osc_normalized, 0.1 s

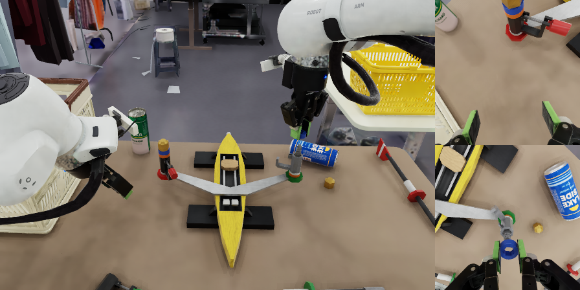R 580 -198 175, -1 -1 -100, 61 -79 0, 27. L 467 229 94, 45 -16 -88, -54 -83 -12, 88. Camera -93 -8 585, 83 1 -56, 2 -100 2

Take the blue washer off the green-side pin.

[0.074, 0.013, -0.057, 0.001, -0.002, -0.067, 1.00, 0.000, 0.000, 0.000, 0.000, 0.000, 0.000, -1.00]
